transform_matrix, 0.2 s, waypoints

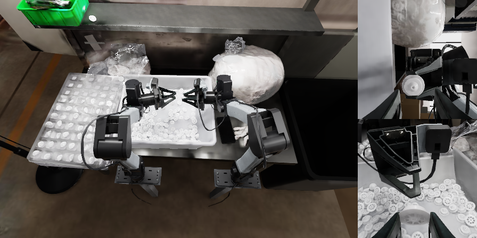R 321 22 194, 11 98 -18, 99 -11 -2, 27. L 324 81 202, 30 -95 -8, 1 -8 100, 32. Camera -178 38 901, 48 1 -88, 4 -100 0
right matrix: 0.041 0.993 0.107 0.321 0.180 -0.113 0.977 0.022 0.983 -0.021 -0.183 0.194; gripper: 0.027
left matrix: 0.955 0.010 0.296 0.324 0.296 -0.082 -0.952 0.081 0.015 0.997 -0.081 0.202; gripper: 0.032

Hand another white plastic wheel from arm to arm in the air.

right matrix: 0.040 0.993 0.107 0.321 0.179 -0.113 0.977 0.022 0.983 -0.020 -0.183 0.194; gripper: 0.024
left matrix: 0.952 0.015 0.305 0.325 0.305 -0.084 -0.949 0.081 0.011 0.996 -0.084 0.202; gripper: 0.033
